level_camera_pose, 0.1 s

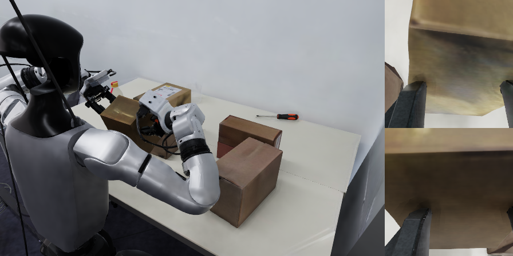R -119 381 657, -69 45 56, 46 -32 83, 42. L -223 375 718, 73 58 -35, -49 10 -87, 43. Camera 595, 0 51 86, 100 -1 0
R470595414431545556546468583042 L444594430573558465451510413043

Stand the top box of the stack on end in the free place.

R469603415427546550546479586042 L446602428571555456448498414042
